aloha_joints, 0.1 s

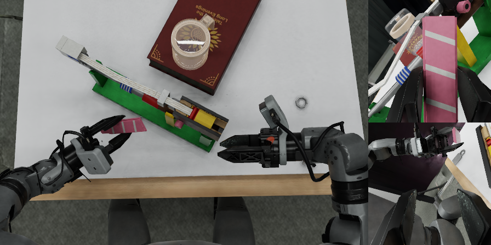R joints -17 -45 -2 -7 65 80 56, 210 -87 221, 4 98 -21, 48 -20 -85, 42. L joints -48 64 -102 22 -18 -54 22, 275 103 134, 54 -81 -21, -74 -35 -57, 31. Camera 125 -11 952, 18 -1 -98, -4 -100 0
[-0.829, 1.123, -1.782, 0.385, -0.323, -0.941, 0.387, 0.38, -0.302, -0.793, -0.042, -0.119, 1.141, 1.392, 0.979, 0.51]

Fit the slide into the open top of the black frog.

[-0.829, 1.123, -1.782, 0.385, -0.323, -0.941, 0.387, 0.01, -0.341, -0.805, 0.027, -0.197, 1.048, 1.279, 1.002, 0.52]
